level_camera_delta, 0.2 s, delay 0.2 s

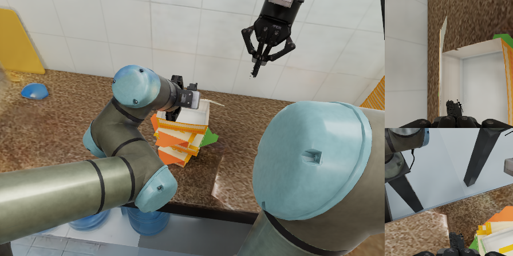R 182 321 484, -19 92 -36, -91 -3 41, 0. L 9 482 535, 29 69 66, -9 71 -70, 0. Camera 772, 7 75 66, 100 -9 0

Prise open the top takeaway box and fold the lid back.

R500500500500500500501 L499513488500495505499
